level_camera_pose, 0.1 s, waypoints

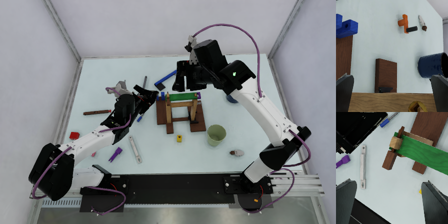R 33 635 479, -55 65 53, 83 39 39, 59. L -98 777 526, 29 28 91, 59 -80 6, 72. Camera 961, -2 87 50, 100 3 0
R508659370445565553583539539059 L475694382529528591559420506072

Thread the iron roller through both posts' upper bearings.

R508659370445565553583539539060 L473701387527541587578438505080
